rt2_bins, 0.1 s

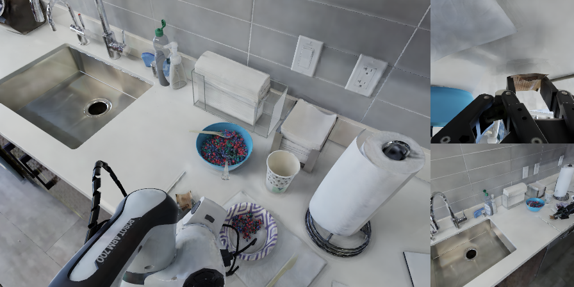R 517 -190 32, 49 56 -66, -76 66 0, 35. Camera 290 -451 724, 51 36 -78, 58 -81 0

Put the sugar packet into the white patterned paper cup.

0 130 127 147 122 131 127 254
